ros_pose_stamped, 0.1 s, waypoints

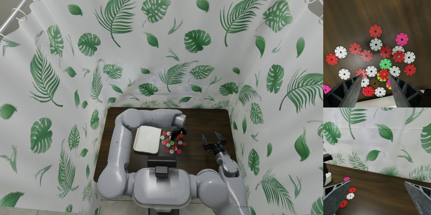R 356 -285 213, 93 28 -24, 28 -96 1, 78. L 390 -71 103, 2 -3 -100, -94 34 -3, 39. Camera -122 -12 1320, 52 3 -85, 3 -100 -1
right_pose: {position: {x: 0.3559, y: -0.2853, z: 0.2132}, orientation: {x: -0.779, y: -0.115, z: -0.611, w: 0.087}}
right_gripper: {position: 0.0784}
left_pose: {position: {x: 0.3904, y: -0.0713, z: 0.1027}, orientation: {x: -0.573, y: 0.820, z: -0.016, w: 0.001}}
left_gripper: {position: 0.0392}

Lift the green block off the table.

left_pose: {position: {x: 0.3881, y: -0.0763, z: 0.0897}, orientation: {x: -0.571, y: 0.821, z: -0.015, w: 0.002}}
left_gripper: {position: 0.0385}
